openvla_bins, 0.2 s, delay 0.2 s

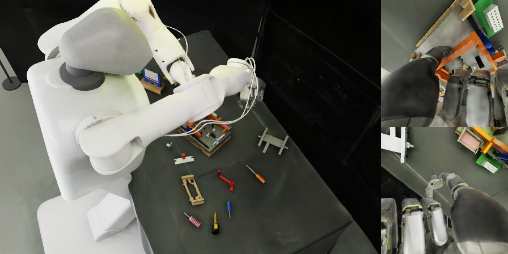R 237 -83 1460, 7 84 54, -88 31 -37, 26, tips -48 -79 197, -46 -112 198, -27 -77 97, -8 -79 92, 11 -86 81. L 30 -34 1484, 17 53 83, 74 48 -46, 13, tips -44 82 192, -45 103 191, -27 78 98, -5 79 94, 13 85 84. Camera 1223, 1 -61 -80

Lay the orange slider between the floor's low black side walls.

128 128 128 128 128 128 0 128 128 128 128 128 128 128 128 128 128 128 128 128 128 128 128 128 128 128 128 128 0 128 128 128 128 128 128 128 128 128 128 128 128 128 128 128
